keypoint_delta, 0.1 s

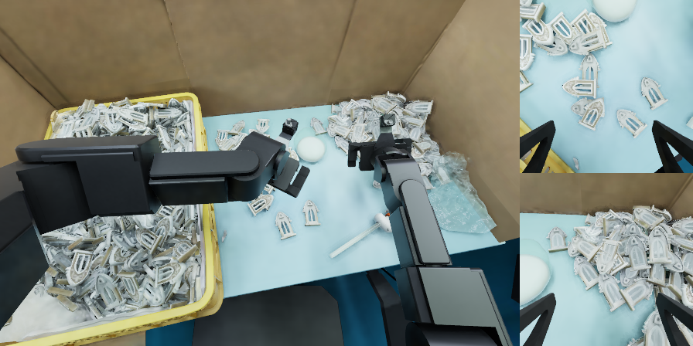R 303 513 387, 10 54 83, 99 -15 -2, 100. L 36 479 274, 19 94 29, 87 -2 -50, 99. Base. Camera 635, 0 86 50, 100 1 0

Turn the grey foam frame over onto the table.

R500500500 L493523522486505488496503486 B500500500
